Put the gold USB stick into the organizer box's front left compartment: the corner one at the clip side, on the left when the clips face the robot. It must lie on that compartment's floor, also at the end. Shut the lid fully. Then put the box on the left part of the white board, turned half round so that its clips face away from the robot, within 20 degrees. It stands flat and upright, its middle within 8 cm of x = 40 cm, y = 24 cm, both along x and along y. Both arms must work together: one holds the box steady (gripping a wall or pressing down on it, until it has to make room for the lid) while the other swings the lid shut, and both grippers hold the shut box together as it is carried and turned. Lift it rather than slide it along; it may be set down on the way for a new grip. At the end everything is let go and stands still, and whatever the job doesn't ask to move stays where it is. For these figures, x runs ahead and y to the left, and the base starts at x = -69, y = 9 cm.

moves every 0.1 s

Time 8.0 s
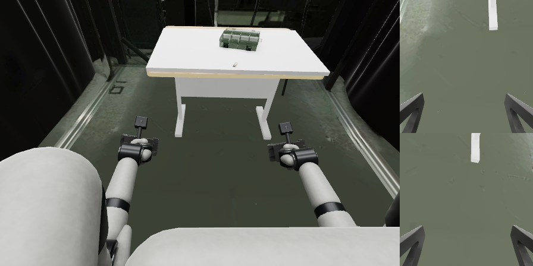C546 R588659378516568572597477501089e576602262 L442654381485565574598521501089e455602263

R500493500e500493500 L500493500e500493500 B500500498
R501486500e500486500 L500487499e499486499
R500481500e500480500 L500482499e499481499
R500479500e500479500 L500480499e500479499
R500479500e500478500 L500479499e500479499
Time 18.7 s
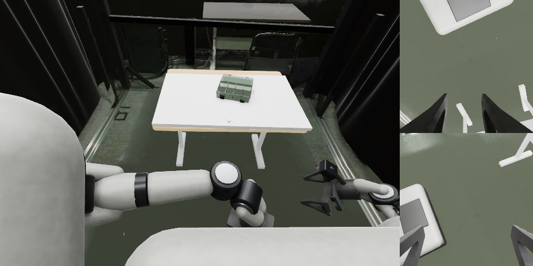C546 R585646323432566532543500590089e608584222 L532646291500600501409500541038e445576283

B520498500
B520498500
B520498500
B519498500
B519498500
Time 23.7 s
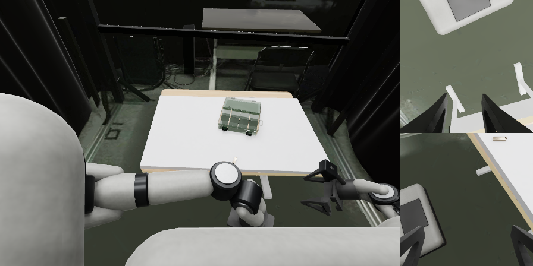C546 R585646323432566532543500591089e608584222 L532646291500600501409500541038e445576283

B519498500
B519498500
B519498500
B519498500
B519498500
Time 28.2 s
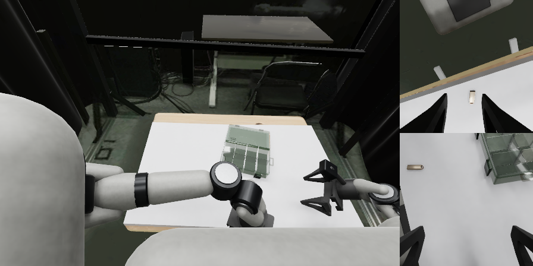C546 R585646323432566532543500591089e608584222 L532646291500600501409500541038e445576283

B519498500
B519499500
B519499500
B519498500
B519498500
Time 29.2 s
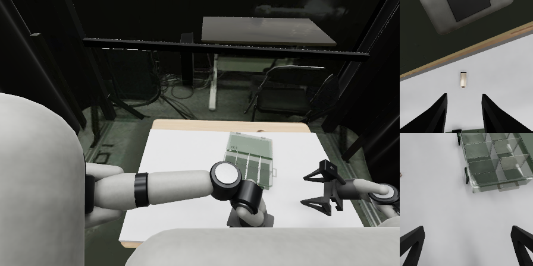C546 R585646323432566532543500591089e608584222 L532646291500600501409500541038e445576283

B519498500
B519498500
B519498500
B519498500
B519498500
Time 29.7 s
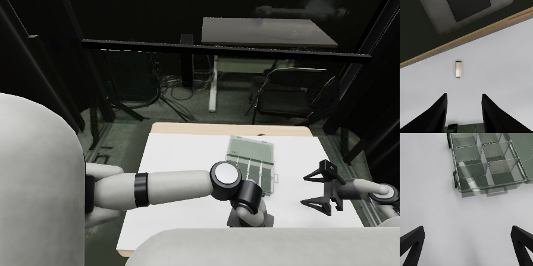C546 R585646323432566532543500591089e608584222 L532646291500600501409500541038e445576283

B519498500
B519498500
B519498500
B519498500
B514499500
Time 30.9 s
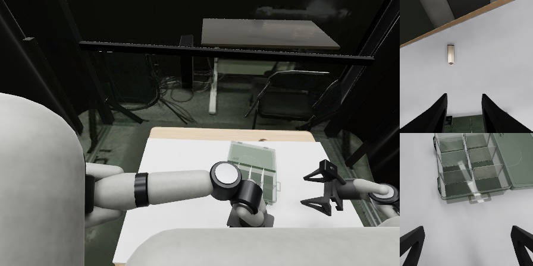C546 R585646323432566532543500591089e608584222 L532646291500600501409500541038e446577283

L504517494500501500500
L508533486499502500500
L512543479498503500500e518515496
L510540481498502499500e517513496
L507531490
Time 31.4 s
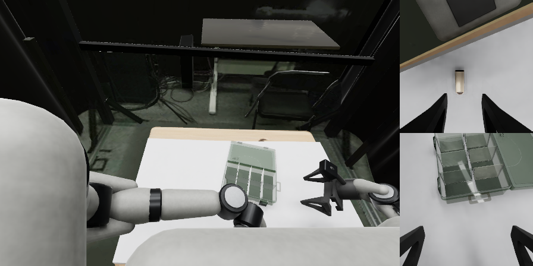C546 R585646323432566532543500591089e608584222 L535663286500600501410500543038e451582282

L504521498
L502514497
L503509497
L502508498
L501504498
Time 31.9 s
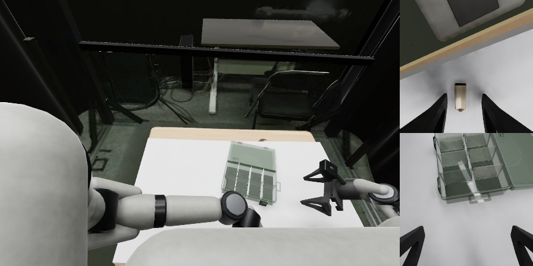C546 R585646323432566532543500591089e608584222 L536670286500600501410500543038e454585281

L501501497
L501501497
L502501498
L502500498
L501501497
L501501497
L502500498
L501500498
L501501498
L501500498
L501500498
L501501498
L501500498500501500470
L501500498499501500470
L500500499500501500483
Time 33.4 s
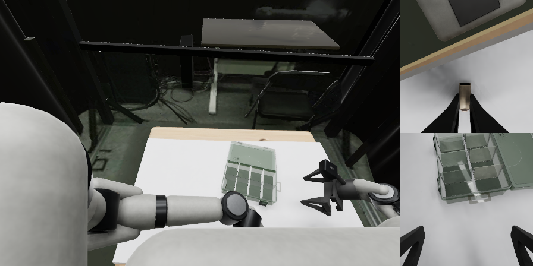C546 R585646323432566532543500591089e608584222 L536670286501600501410500543011e454585281

L499501498
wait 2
L500495499
L500490499
L500475500
L499464500
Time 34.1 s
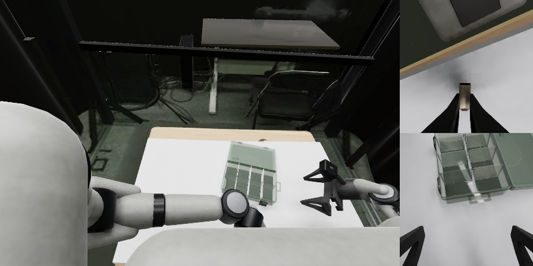C546 R585646323432566532543500591089e608584222 L537664285502600500410501544011e452583281

L496460515500498501500
L492462526500495501500
L488475547502492501500
L486488555501490501500e496477516
L484498553500491501500e500481515
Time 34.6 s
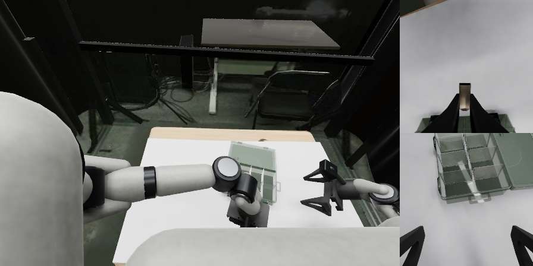C546 R585646323432566532543500591089e608584222 L533653302501600500406501533011e449576287

L487498550500492501500
L493497534500494500500
L498497520500497499500
L502497507
L502497504
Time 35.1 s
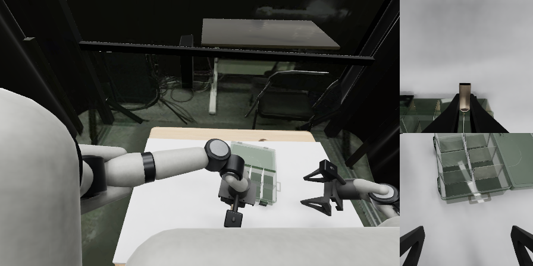C546 R585646323432566532543500591089e608584222 L528653314500600501403499526011e449573289

L503496501
L503496501
L502496501
L502496501
L502496501
L502497501
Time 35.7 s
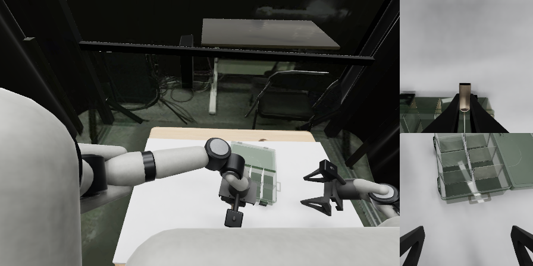C546 R585646323432566532543500591089e608584222 L529653315500600500403500526011e449572290

L501498500
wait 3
B506499500
B510499499
B515499500
B518499500
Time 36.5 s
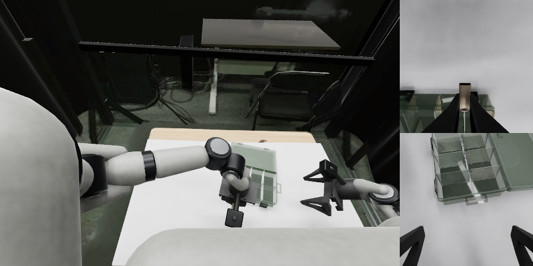C546 R585646323432566532543500591089e608584222 L529653315500600500403500526011e450572290

B519499500
B519499500
B519499500
B519499500
B519499500
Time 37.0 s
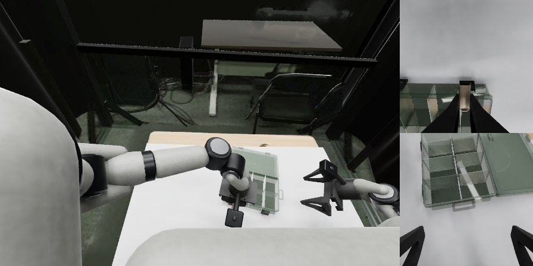C546 R585646323432566532543500591089e608584222 L529653315500600500403500526011e450572290

B519499500
B519499500
B519499500
B519499500
B519499500
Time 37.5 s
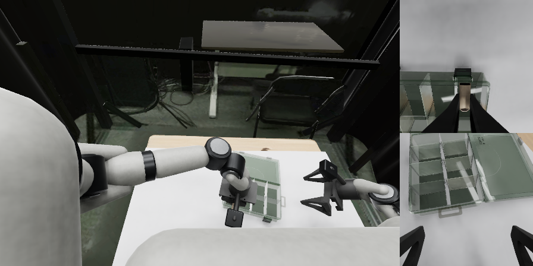C546 R585646323432566532543500591089e608584222 L529653315500600500403500526011e450572290

B519499500
B519499500
B519499500
B519499500
B519499500
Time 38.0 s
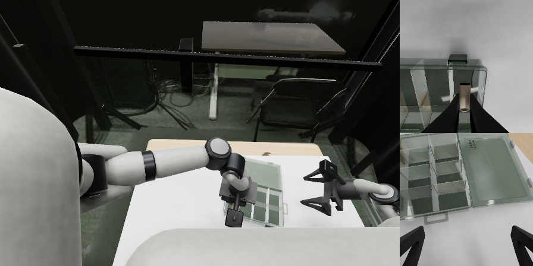C546 R585646323432566532543500591089e608584222 L529653315500600500403500526011e450572290

B519499500
B514499500
B509499500
hold
hold
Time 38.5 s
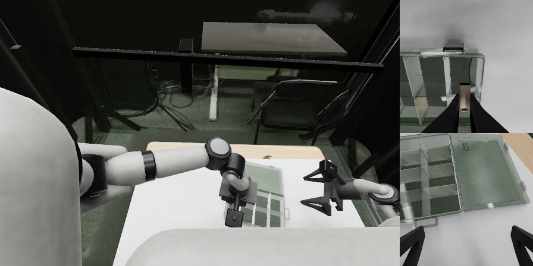C546 R585646323432566532543500591089e608584222 L529653315500600500403500526011e450573290

hold
hold
R500502502501500501495 L501513499
R501505504501499501495 L501527497
R503514507501500503492 L499535497
R506517512503500504492 L500534496
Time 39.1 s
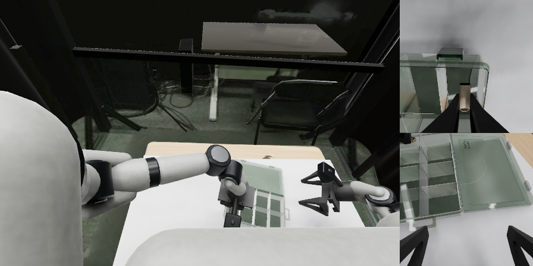C546 R585651324429563531541501591079e607586225 L529662315501600501403501526011e452575289

R505525515504500506492 L501520497500500501508
R503528517505501507492 L501507497500500501508
R499525515504501507492 L501485499501501500506
R495520512504500506492 L500468500
R494512509503500504492 L508467500505500500509
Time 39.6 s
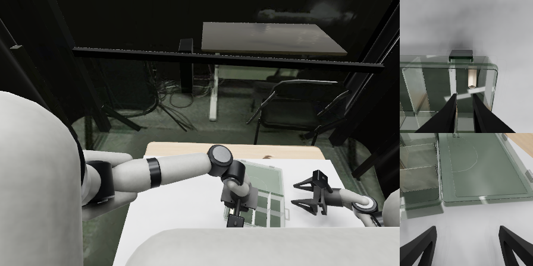C546 R585664329423554535542500591064e603592236 L531659313503600500404503527018e452576289

R496507505502500503492 L512479501511499500509
R497502502501499501492 L521492494514500498506
R500501501500499500492 L526500493515500498500
R499500500500499500492 L529504492516499497500
R499499500500500500492 L534501491516499496500
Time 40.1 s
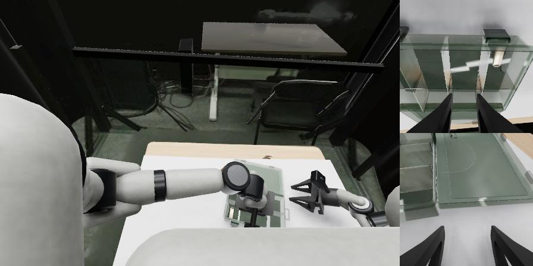C546 R584666331422551536542500591047e601594239 L542654314506597524404500526027e453578287

R499500499500500500492 L521509493509500497500
R500500500500500500492 L507519497
R501500500500500500492 L498523501
R500500499500500500492 L498521499
R500500499500500500492 L502513498
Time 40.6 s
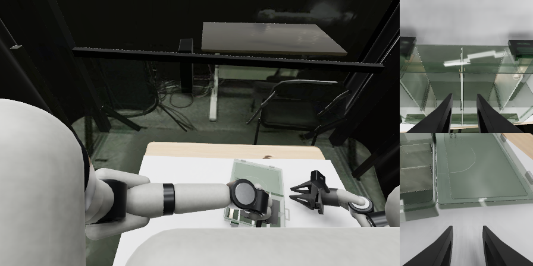C546 R584666331422551536542500591028e601594239 L547661313509595531404500527027e457583284

R500499500500500500492 L502509498
R500499500500500500492 L501505498501499500495
R500499500500500500492 L500503498500499500495
R500499500500500500492 L500502498500500500492
R500499500500500500493 L500502499500500501492
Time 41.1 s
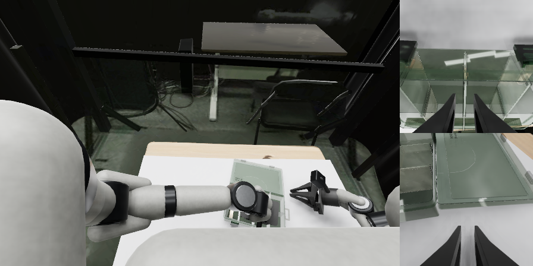C546 R584666331422551536542500591012e601594239 L547662312509594531404501526018e458584284

R500499500500500500494 L500502498500500501492
R500499500500500500495 L500501499501500501493
R500499500500500500495 L499501498500500500495
L499501499500500500495
L499500500500499500495
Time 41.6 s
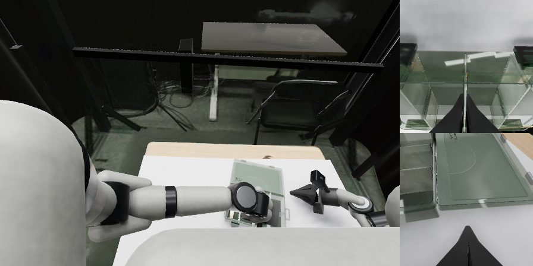C546 R584665331422551536542500591000e601594239 L547663312509594531404501527002e458584284

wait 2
R500500500500500500506
L501500500500500500506
L501501500
L499502500
L499502500
L499502500
L498502500
L498502500
L498502500
L499502500
L499502500
L498502500
L498502500
L498502500
L499502500
L499502500
R496502503501500501500 L498502500
R491505505501500503500 L498502500
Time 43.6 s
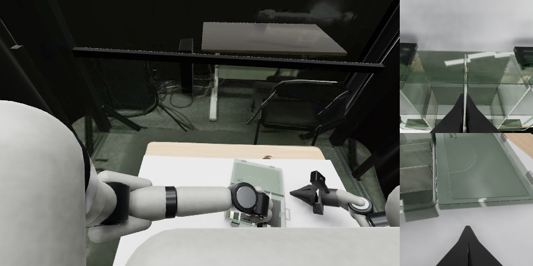C546 R583667331422551536542500591000e600594240 L547663312509594532404501526002e458584284

R487507506501499504500 L498502500
R486504509502499504500 L498502500
R490500508 L498502500
R490500504 L498502500
R493499503 L499502500
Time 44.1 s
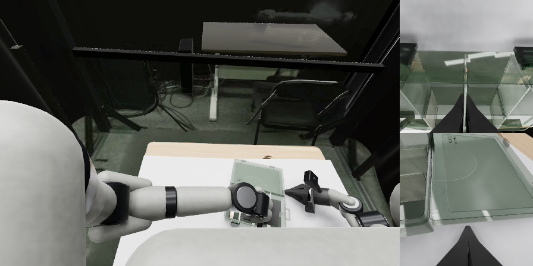C546 R579668333420547536541500591000e597596244 L548663312509594532404501526002e458584284

R493498503 L499502500
R492498504 L498502500
R492496504 L498502500
R492493505 L498502500
R492489505 L499502500
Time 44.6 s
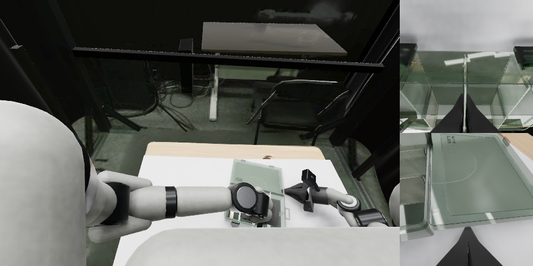C546 R578668334421549536542501591000e597596244 L547663312509594532403501526002e458584284

R492486511501499500500 L499502499
R492483518 L499502499
R494484527501499499500 L498502499
R497484536501499497500 L499502498
R499472532500500494500 L500502496
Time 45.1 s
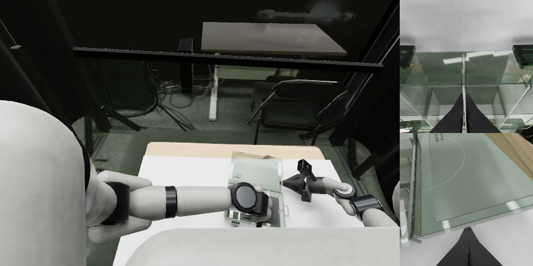C546 R577664342423553534541502591000e599594247 L547663313509594533403500525003e458584284

R499462521498500491500 L500501496
R497454507498499491500 L500501495
R497453497498500492500 L500501495
R495458484498500494500 L500501495
R493466474497500496500 L500501496
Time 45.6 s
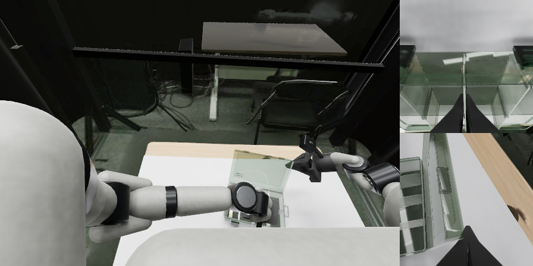C546 R577641343431565532541498591000e608586239 L547663313509594533403500525002e458584284

R490476465497500498500 L503498498500500500522
R487481462 L505496500500499500522
R487494465 L502480498500498500515
R489504471 L497462498
R490504474 L491465498500493500515
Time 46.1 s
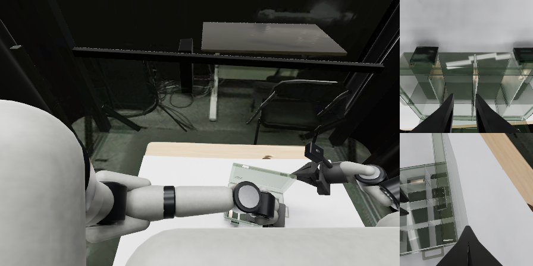C546 R573635328432567531541499591000e609583223 L549655308510595529403502525027e456584283

R490501476 L480481502498487502515
R487504472 L471493501495481503508
R486508467 L470494499494477502500
R484516464 L470494499493476501500
R483522463 L469495497492476500500e479493492
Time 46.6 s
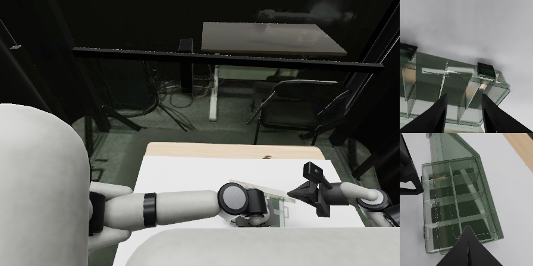C546 R567639313432566531541500591000e603585210 L536653303500598518400501493038e448584278

R484530467e469513470 L469495498493476499500e478490493
R484535471e450527472 L468495498494477500500
R487534480 L470495497493477499500
R493532488 L472496497493476498500
R498523495 L476497502494476498500e484491493
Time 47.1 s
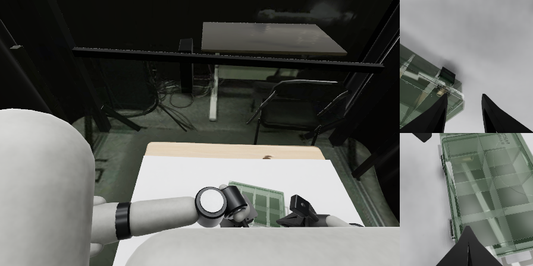C546 R561657301431566530541502591000e590591201 L523653299499600504411501455038e438582272

R500513501 L479498502493477497500e486491495
R501504505e493505502 L484497506495478496500
R502503502e492505500 L486496508496477495500
R510491505499498498500 L488498506496476494500
R518480509499494496500 L489499505496476494500
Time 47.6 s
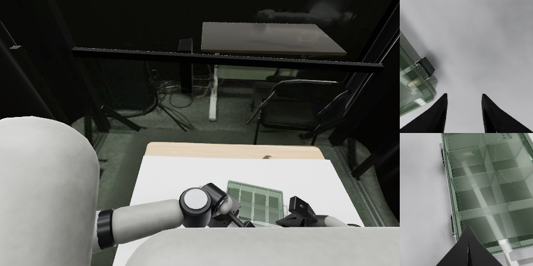C546 R563657302432567528539501592000e589592203 L516654298509599493434501425038e432582266

R521483517499488494538 L490499507496477494500e492499490
R515491520499484494538 L491499507497477494500e492499490
R518499520498483493527e524499539 L491499510498477494500
R519498521499482493507e523496540 L492499509498477493500
R519497522500482493500 L493501506498477492500
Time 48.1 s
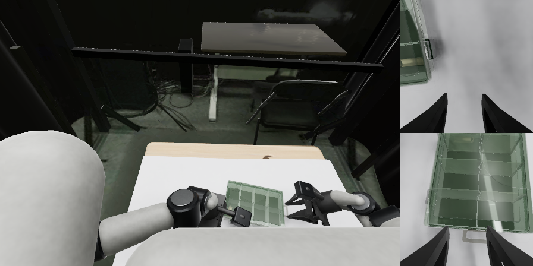C546 R572654311434575508512501599038e600591219 L514655299525597492468501405038e429584258

R521497522500483492500 L493501506498477492500
R520498521501483491500 L494502506499477492500
R520498521501482492500 L495502507500478492500e497506479
R518499522501482492500e520477545 L497504506500478491500e498506478
R517500523502483492500e515477545 L496504509501478490500
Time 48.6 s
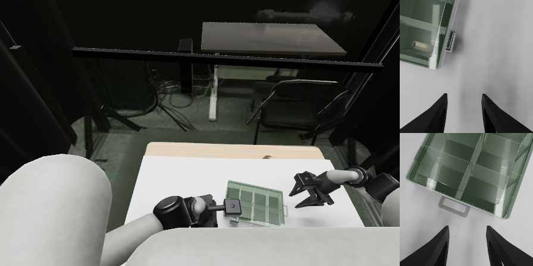C546 R580657319445582487480502598038e609585240 L513657300543590503506501400038e429589245

R513502524504483493500 L498505509502479489500
R509505524504483494500 L503506504502481488500
R497511518503483496500 L507506505503481488500
R492513517503485497500e489497535 L509506508504481487500e513511472
R492510513502489498500e494493528 L510506510506481486500e515509474
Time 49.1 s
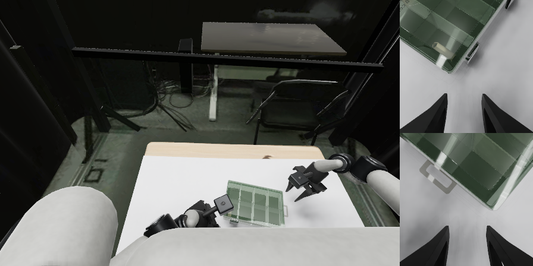C546 R582662326457587477454502589038e607583257 L516661302557579522536500407038e433595230

R495504513503493499500 L505510511507481488500
R499497512504498499500 L502506507504488494500
R498497506 L500502503500496499500
R497498502 L496497508
L494498508
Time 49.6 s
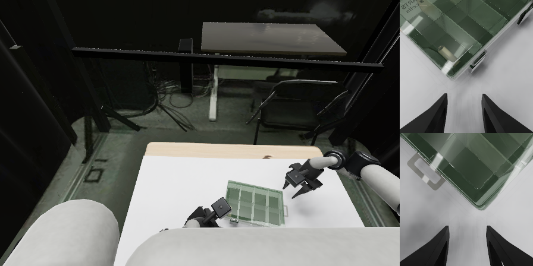C546 R581663329460589477449500586038e606582261 L518664303561571535551499414038e439598222

L494498507
R499499503 L495498507
L496498506
L497498504
L498499503
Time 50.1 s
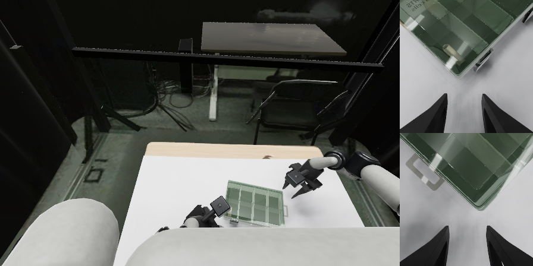C546 R580663329460589477449499586038e606582261 L517664304560572536551500414038e438598222

hold
hold
hold
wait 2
R495503501500499500500 L503503503
R489507502500498500500 L507508505500499500500
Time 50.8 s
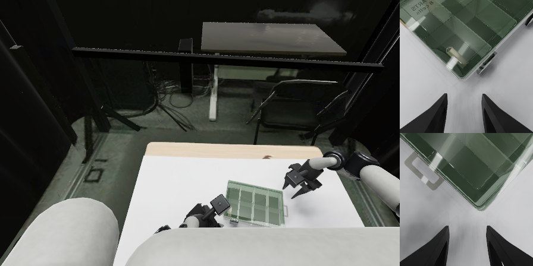C546 R580665329461589477449500586038e605582262 L517664306559572537552501415038e439598223

R483509501 L511511506
R481507502500498501500e496498509 L515511504500499499500
R485504499500498501495e500494506 L514506506501499500495
R491500498500499500495 L513503505501500500495
R495498498500500499485 L510500504501500500484e503502509
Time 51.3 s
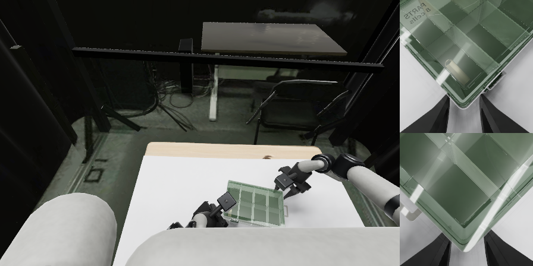C546 R573668328460588475447500585033e604583264 L523667309559571537553500415033e445602225

R494498496500500500488 L506502502500500501487e501501508
R492499496500500501494 L507502500499500500494
R489500494 L510500499
R488497494 L509497498
R500500500500500500500 L500500500500500500500 B500500500
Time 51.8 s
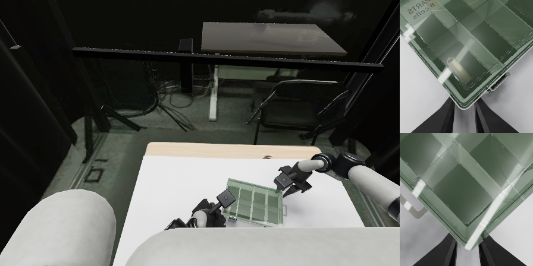C546 R573667328463590477448501585020e605582262 L521668311556573539554503416022e445602228

R500500500 L500500500
R497500500
R497498500
R497498500
R497498500
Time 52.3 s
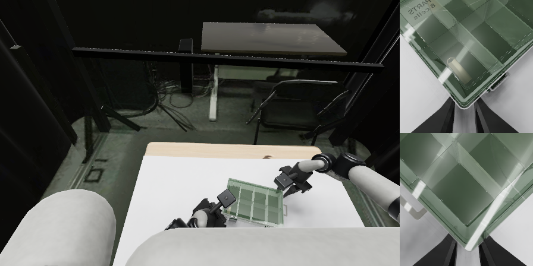C546 R574667328463590477449501586020e605582262 L522668311556573539554503416021e445602228

R497498500
R497498500
R497499499
R498499499
R498499499
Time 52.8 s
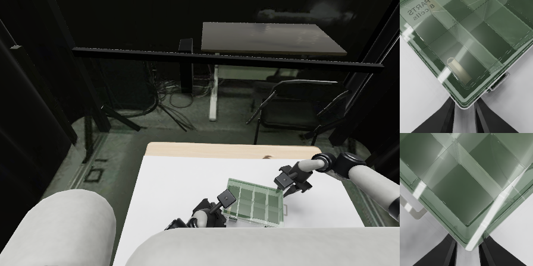C546 R574667329463590477448501585020e605582262 L522668311557573539554503416021e445602228

R498500499
hold
R496500498 L502500500499501500500
R494500498500501501500 L503500501499502499500
R492500497500501502500 L504500501
R491500496 L507499500499503498500
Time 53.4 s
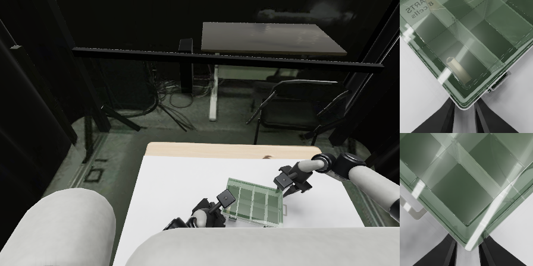C546 R573667328463590478449501586020e606582261 L521668312557573538553503415021e445602229

R490500496499500503500 L508498500500503498500
R487499496499500504500 L510498500500503497500
R488499496499500504500 L510496499499503497500
R488500496500500503500 L509496499499502497500
R487500497500499503500 L509496499499502497500
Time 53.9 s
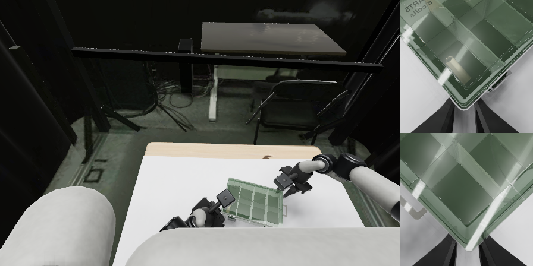C546 R573667328462590478450501587020e606581261 L521669312557573537551503414021e444602230

R500500500500500500500 L500500500500500500500 B500500500
L500500500
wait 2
R498500500 L502497501500501499500
R497500499500500501500 L503495501
R496499499500501502500 L504494501499502498500
R495498499 L504494501499503498500
R495494499 L505490501499503497500
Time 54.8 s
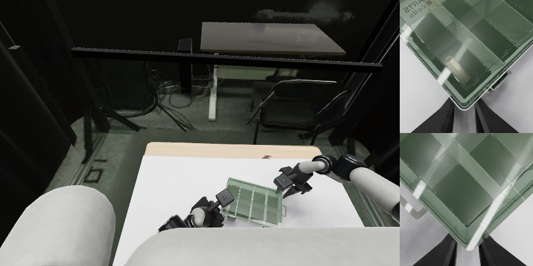C546 R573667328462590478451500587020e606582261 L521669312558573536550503413021e443602230

R495489499500501502500 L507486500499502497500
R495485500 L508480500499502497500
R497484499 L509477500499501497500
R497486498 L510478499500501497500
R498488498e507488501 L510481497499502496500
